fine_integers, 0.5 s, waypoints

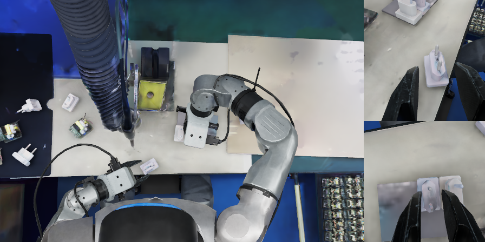R 193 -92 42, -49 11 -87, 21 98 0, 19. L 104 36 40, 36 -78 -51, -91 -42 1, 33. Camera 142 -4 857, 10 -8 -99, -1 -100 8
19275,-9241,4216,-2821,-26087,-750,1930,10366,3594,4037,19716,-12573,11223,3283

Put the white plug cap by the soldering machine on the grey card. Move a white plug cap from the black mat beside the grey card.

17357,-6978,6206,-4949,-26063,-1164,1934,16481,12416,4321,21647,-11834,10872,3328
